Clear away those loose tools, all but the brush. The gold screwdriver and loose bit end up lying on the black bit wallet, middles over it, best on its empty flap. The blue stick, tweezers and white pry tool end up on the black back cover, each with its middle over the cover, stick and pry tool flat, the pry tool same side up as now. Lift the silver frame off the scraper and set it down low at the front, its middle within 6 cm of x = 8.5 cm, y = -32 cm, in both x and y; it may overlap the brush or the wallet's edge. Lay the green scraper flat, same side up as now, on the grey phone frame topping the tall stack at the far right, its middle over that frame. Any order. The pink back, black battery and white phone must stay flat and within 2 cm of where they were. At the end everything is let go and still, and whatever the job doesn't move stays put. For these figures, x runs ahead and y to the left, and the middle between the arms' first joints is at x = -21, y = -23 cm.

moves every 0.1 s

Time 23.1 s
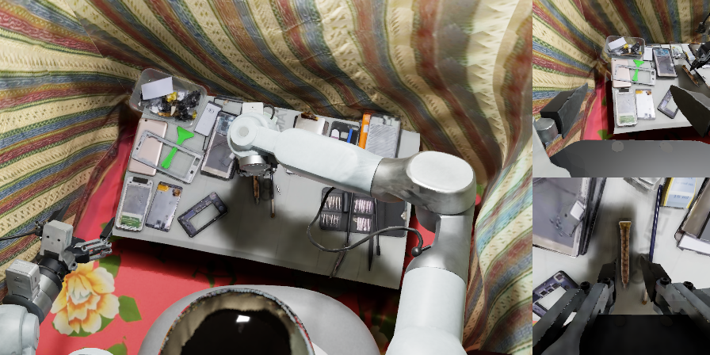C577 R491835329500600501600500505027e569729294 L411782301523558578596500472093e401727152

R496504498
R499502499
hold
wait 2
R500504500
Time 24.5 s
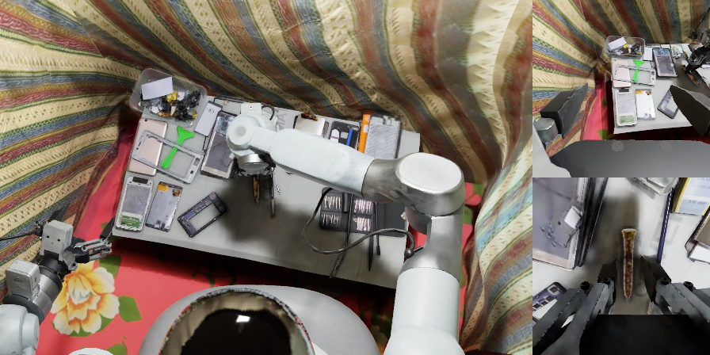C577 R490841330500600500600500505027e565732294 L411782301523558578596500472093e401727152

R499506499
R500505499
R500505499
R500500500
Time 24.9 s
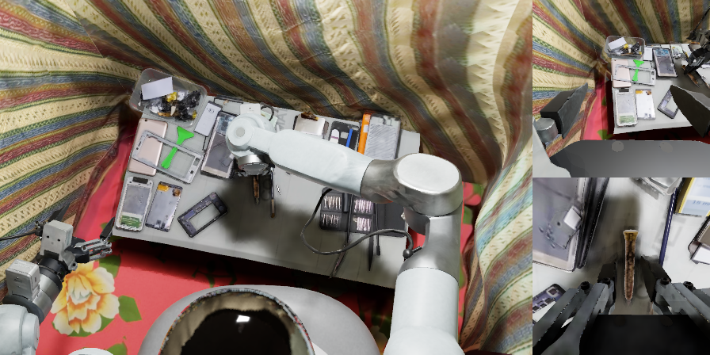C577 R490842330500600500600500506027e565732294 L411782301523558578596500472093e401727152

hold
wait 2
R500502500500500500473
R500503500500500500473
R500502500500500500482
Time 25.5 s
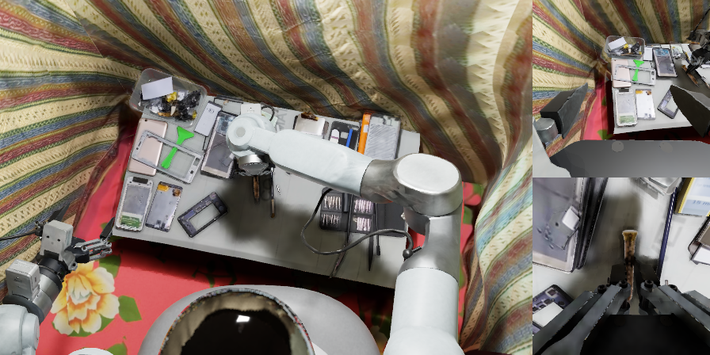C577 R490842331500600500600500505010e565732294 L411782301523558578596500472093e401727152

R499502500500500500491
R499494500500500500491
R500487499500500500491
R499473501
